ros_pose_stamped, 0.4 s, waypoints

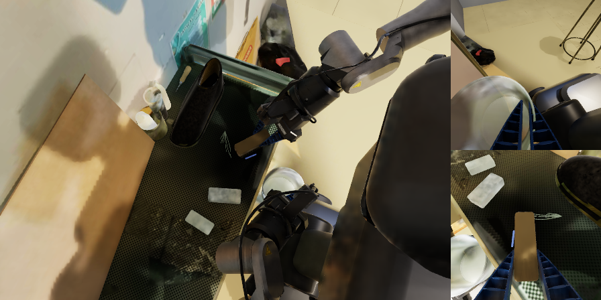R 249 -195 43, 40 51 -76, 79 -61 0, 31. L 93 -105 -34, -29 -73 -62, -93 37 1, 8. Camera 225 88 777, 12 -28 -95, -92 -40 0
right_pose: {position: {x: 0.2487, y: -0.1949, z: 0.0429}, orientation: {x: -0.843, y: -0.412, z: -0.310, w: 0.154}}
right_gripper: {position: 0.0311}
left_pose: {position: {x: 0.0930, y: -0.1047, z: -0.0339}, orientation: {x: 0.507, y: -0.743, z: 0.243, w: 0.364}}
left_gripper: {position: 0.0080}

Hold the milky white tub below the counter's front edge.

right_pose: {position: {x: 0.2491, y: -0.1941, z: 0.0357}, orientation: {x: -0.842, y: -0.413, z: -0.311, w: 0.153}}
right_gripper: {position: 0.0000}
left_pose: {position: {x: 0.1042, y: -0.1086, z: -0.0331}, orientation: {x: 0.505, y: -0.742, z: 0.247, w: 0.364}}
left_gripper: {position: 0.0000}
